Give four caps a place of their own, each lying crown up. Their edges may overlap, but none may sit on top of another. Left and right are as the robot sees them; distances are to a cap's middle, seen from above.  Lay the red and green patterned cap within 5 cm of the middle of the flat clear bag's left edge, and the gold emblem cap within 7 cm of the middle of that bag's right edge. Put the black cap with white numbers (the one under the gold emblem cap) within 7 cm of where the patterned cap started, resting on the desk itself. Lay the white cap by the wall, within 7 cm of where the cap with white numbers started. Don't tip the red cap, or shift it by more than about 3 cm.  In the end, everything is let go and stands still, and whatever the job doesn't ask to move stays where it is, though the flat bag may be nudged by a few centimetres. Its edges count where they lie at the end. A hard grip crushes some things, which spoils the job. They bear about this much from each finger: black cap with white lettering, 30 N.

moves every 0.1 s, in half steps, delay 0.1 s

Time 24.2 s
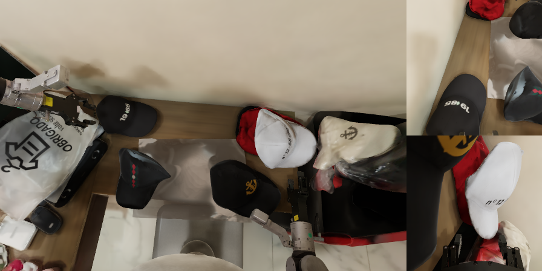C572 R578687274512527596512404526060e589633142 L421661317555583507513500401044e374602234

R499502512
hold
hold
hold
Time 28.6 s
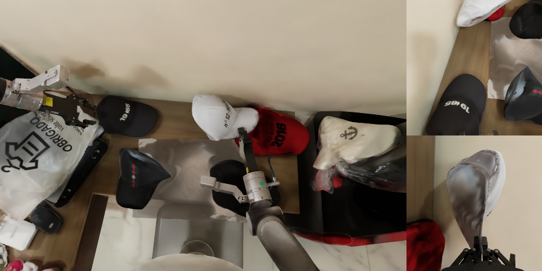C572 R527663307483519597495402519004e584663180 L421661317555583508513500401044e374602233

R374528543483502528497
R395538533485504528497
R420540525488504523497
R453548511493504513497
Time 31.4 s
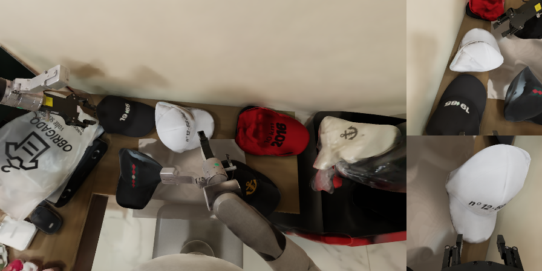C572 R501683305477564573486423563055e571669206 L421661317555583508513500401044e374602233

R546412519530492521500
R538442514520496514500
R519474506509498507500
R512494503
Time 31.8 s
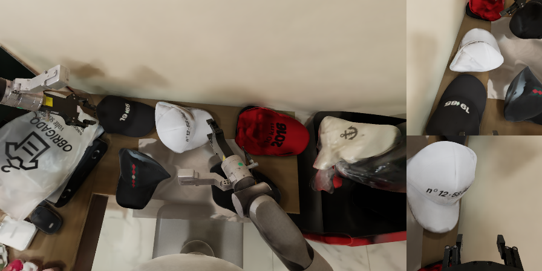C572 R507667308464545582494412546055e581667200 L421661317555583508513500401044e374602233

hold
hold
hold
hold
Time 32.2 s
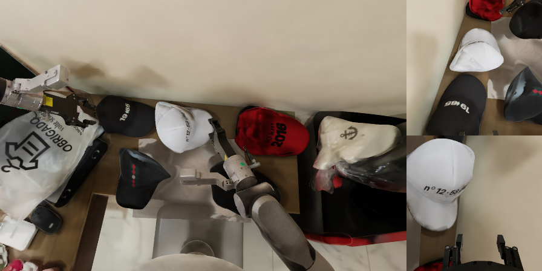C572 R509666309464544582495411546055e581667199 L421661317555583508513500401044e374602233

hold
hold
hold
hold
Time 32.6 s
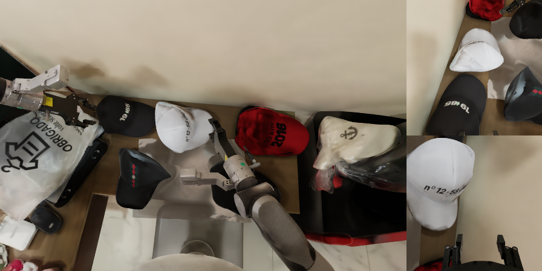C572 R509666309464544582495411546055e582667199 L421661317555583508513500401044e374602233

hold
hold
hold
hold
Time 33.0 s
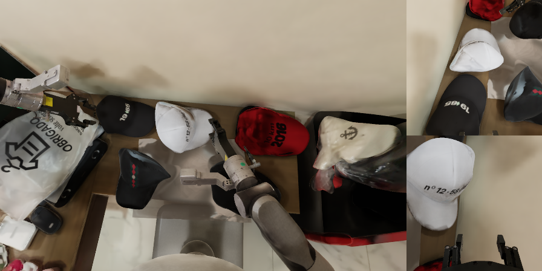C572 R509666309464544582495411546055e582667199 L421661317555583508513500401044e374602233

done
